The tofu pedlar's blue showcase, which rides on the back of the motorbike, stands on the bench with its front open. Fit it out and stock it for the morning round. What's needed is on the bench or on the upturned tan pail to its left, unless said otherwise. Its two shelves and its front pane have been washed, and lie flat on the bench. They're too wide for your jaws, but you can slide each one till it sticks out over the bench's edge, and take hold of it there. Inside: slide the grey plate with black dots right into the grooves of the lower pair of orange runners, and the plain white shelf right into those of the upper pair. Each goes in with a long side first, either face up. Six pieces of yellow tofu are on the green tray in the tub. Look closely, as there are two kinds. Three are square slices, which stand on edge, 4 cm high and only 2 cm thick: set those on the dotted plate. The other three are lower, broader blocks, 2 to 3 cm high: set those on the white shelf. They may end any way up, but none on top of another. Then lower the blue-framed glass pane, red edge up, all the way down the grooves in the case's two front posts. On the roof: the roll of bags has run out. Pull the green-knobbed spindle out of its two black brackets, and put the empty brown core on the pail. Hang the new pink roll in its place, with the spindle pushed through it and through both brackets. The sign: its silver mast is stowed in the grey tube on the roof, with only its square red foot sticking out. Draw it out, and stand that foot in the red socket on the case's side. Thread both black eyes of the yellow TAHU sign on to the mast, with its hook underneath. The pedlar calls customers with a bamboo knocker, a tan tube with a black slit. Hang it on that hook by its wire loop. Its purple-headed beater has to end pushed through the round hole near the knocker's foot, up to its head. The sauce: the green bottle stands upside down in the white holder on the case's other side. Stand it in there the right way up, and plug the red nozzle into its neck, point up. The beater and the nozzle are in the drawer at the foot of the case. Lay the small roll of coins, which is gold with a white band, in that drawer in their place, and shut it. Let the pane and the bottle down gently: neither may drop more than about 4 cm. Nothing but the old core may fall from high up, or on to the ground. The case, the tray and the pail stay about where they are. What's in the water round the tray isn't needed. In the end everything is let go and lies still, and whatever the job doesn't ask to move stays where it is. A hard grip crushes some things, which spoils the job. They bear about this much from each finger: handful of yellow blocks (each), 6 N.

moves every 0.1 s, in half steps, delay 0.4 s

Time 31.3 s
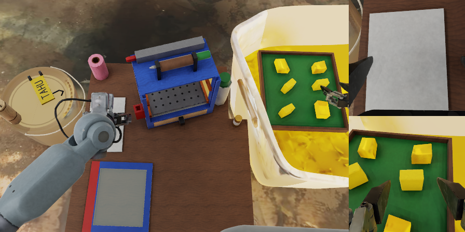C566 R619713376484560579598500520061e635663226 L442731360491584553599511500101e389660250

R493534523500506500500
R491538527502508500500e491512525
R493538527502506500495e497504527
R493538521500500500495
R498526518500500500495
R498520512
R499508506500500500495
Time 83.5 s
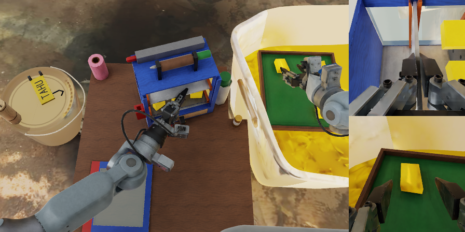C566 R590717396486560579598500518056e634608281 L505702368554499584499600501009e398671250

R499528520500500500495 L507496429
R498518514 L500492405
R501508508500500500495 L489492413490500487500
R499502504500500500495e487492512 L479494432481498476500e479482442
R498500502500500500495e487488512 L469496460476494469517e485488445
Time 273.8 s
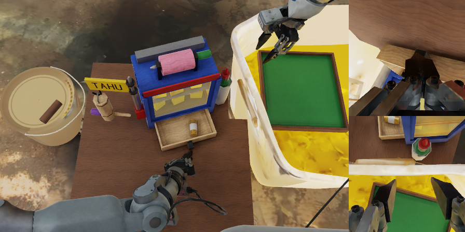C566 R553671373472595490473502596046e608583299 L508732328539563567410543512000e394661262

L486494550
L484494550e498498500
L484494550e500500500
L484498548
L484500546
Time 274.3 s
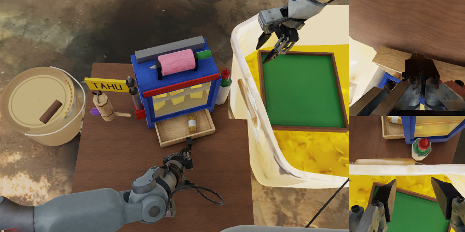C566 R553671373472595490473502596046e608583299 L507734333540564566411543512001e394660263

L484496550
L486494546
L487494542
L492496531
L493496525
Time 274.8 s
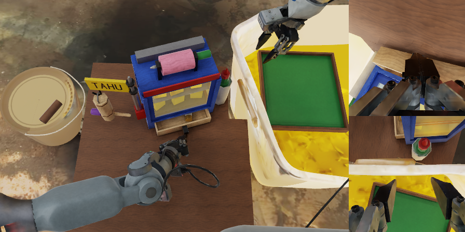C566 R553671373472595490473502596046e608583299 L504734343540563566411543512001e394660264

L498496512
L501494508
L503494506
L503494506
L503494506
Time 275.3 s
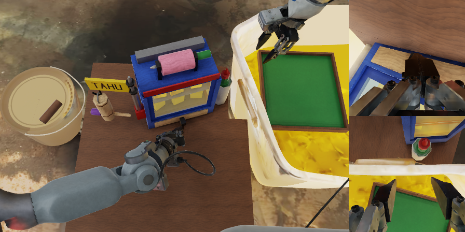C566 R553671373472595490473502596046e608583299 L502734350539563567410543512001e394659266

L503496506
L501496504
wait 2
L493486489
L487476475
L474458451
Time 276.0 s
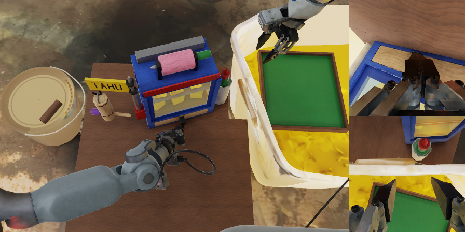C566 R553671373472595490473502596046e608583299 L502733351539563567410543512001e393658266

L467448430
L463438416500500500540
L465434412500502500540
L472444421498502498540
L476454435498502498530
L484472454498502498518
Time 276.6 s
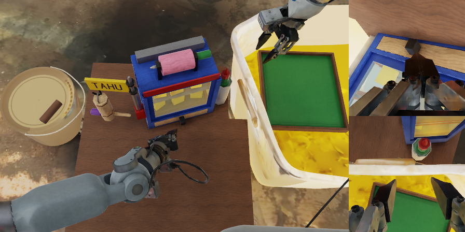C566 R553671373472595490473502596046e608583299 L495724342538562568410542512005e386650260

L490484467498500500509e487478475
L495496480e496496484
L500500488
L499504494
L499504494
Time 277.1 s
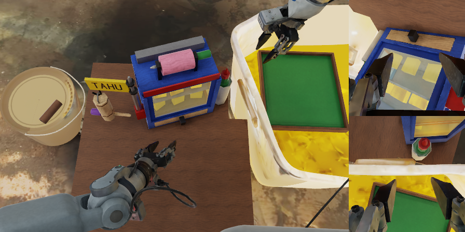C566 R553671373472595490473502596046e608583299 L488712328539562568410543513057e378637252

L499504494
L499504494
L499504496
L499504496
hold
hold
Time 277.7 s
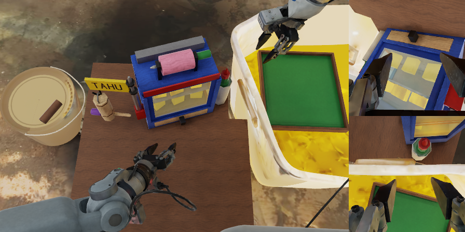C566 R553671373472595490473502596046e608583299 L488711327539562568410543512059e378637250

hold
hold
hold
hold
hold
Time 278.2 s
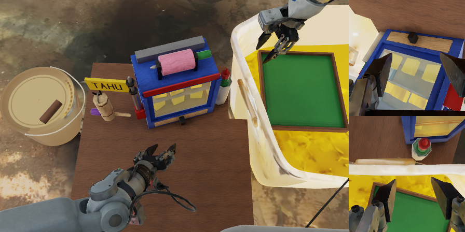C566 R553671373472595490473502596046e608583299 L488711327539563568410543512059e377637250

hold
hold
hold
hold
hold
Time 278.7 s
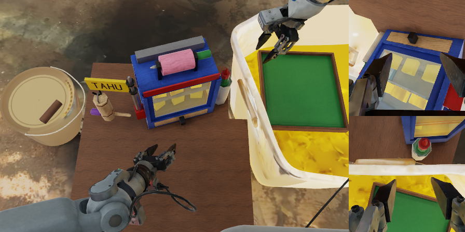C566 R553671373472595490473502596046e608583299 L488711326539563568410543512059e377637250

hold
hold
hold
hold
hold
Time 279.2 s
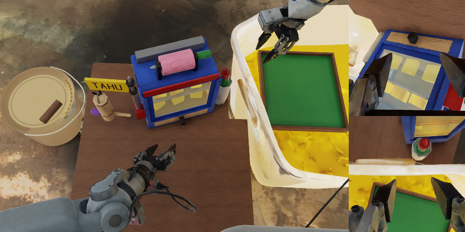C566 R553671373472595490473502596046e608583299 L488711326539563568410543512059e377637250

done
